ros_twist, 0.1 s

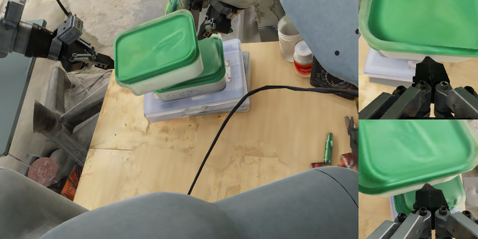R 513 -113 235, 7 64 -77, 99 5 13, 0. L 460 68 224, 11 -69 -71, -95 -30 14, 0. Camera 12 -348 830, 43 35 -83, 16 -94 -31

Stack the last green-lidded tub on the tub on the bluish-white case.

right_twist: {linear: {x: 0.083, y: -0.063, z: -0.061}, angular: {x: 0.00, y: -0.03, z: -0.05}}
right_gripper: {position: 0.000}
left_twist: {linear: {x: 0.095, y: -0.068, z: -0.069}, angular: {x: -0.05, y: -0.05, z: -0.01}}
left_gripper: {position: 0.000}
